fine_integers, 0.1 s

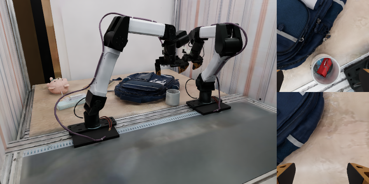R 206 -346 151, 41 -4 -91, -9 -100 1, 63. L 106 -139 174, 38 -28 -88, -41 -91 11, 92. Camera -761 425 457, 85 -38 -36, -41 -91 0
20558,-34577,15062,30462,-1321,6486,6282,10552,-13916,17412,28088,-5689,6532,9192

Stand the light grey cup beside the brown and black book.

20552,-34574,15057,30448,-1332,6461,6294,7940,-13771,13183,29433,-4567,7255,9278
